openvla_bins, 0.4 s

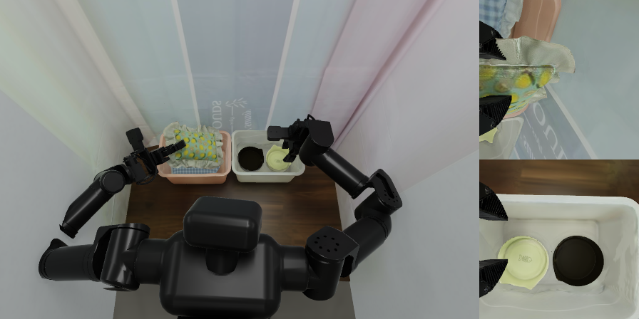R 192 -25 1257, -17 34 92, -1 -94 35, 46. L -247 -60 1229, 46 -39 80, 80 -22 -57, 40. Camera 1383, 2 -39 -92

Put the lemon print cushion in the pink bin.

128 128 128 128 128 128 115 132 153 183 128 121 130 0
